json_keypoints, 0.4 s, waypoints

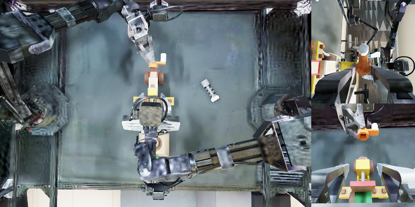R 35 22 198, 85 -1 -53, -2 -100 -2, 49. L 153 23 187, -88 -48 -1, 0 -2 100, 25. Camera -1 1 700, 4 2 -100, 1 -100 -2
{"right": {"points": [-66.8, 22.5, 261.3, 35.6, 56.2, 198.2, 34.1, -13.1, 196.9]}, "left": {"points": [258.0, 80.7, 188.4, 152.6, 22.9, 209.4, 152.7, 23.8, 164.7]}}

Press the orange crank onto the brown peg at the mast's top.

{"right": {"points": [-54.5, 22.3, 226.8, 50.2, 57.0, 168.1, 50.2, -12.8, 168.2]}, "left": {"points": [260.8, 80.8, 187.0, 155.8, 22.5, 195.9, 155.8, 22.8, 175.9]}}
